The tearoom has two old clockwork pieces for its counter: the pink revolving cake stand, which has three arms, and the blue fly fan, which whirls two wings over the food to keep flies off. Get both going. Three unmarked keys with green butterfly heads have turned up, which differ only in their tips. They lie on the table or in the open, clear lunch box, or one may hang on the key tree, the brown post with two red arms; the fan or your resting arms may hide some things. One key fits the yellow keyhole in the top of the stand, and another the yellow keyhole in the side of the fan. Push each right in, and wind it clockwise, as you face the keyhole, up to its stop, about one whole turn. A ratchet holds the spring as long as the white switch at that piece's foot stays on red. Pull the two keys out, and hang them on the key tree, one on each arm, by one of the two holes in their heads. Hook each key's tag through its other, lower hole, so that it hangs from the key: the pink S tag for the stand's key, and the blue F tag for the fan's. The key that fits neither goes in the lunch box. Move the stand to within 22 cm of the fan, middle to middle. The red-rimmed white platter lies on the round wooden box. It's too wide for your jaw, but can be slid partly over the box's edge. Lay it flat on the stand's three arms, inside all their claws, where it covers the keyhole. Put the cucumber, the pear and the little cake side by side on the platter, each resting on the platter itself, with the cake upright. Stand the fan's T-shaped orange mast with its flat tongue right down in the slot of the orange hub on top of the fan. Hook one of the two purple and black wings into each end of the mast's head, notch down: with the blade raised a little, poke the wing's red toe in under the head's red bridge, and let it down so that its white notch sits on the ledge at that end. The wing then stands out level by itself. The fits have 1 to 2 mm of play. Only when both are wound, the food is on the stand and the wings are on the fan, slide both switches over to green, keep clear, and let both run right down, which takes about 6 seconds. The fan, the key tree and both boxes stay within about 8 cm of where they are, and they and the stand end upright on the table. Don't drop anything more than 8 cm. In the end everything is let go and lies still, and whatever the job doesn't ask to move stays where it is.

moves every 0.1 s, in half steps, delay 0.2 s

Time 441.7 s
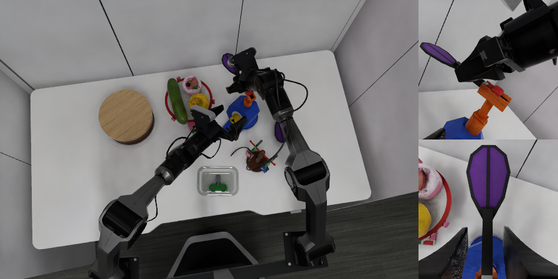C574 R521765372476586546588499548031 L517762343569528567571455446090

R514456479
R512466483
R509480488
R508490494
R506492498
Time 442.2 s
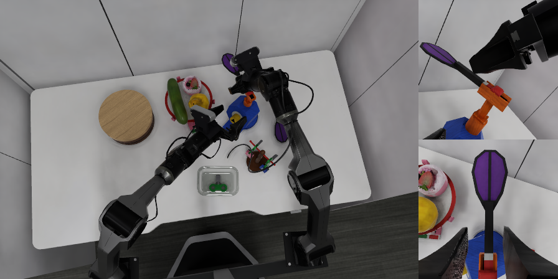C574 R522758369476585547588499548031 L517762343569528567571455446090

R506492498
R505492496
R503492498
R504492499
R506492498
R506492498
R504492499
R504492499
R504492499
R504492499
R503492498
R503492498
R503494498
R502496499
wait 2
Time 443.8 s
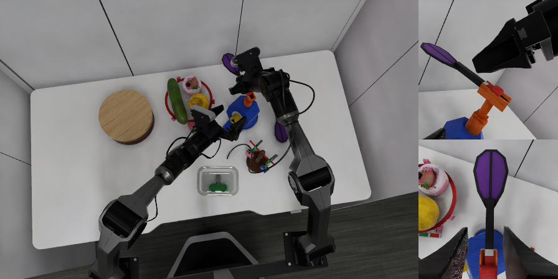C574 R523757368476585547588499548031 L517762343569528567571455446090

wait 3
R520488510501506504500
R536480518505514509500
R578482536505530514500
R609488550506542518500
R626530549497544515500
R627570541487540510500
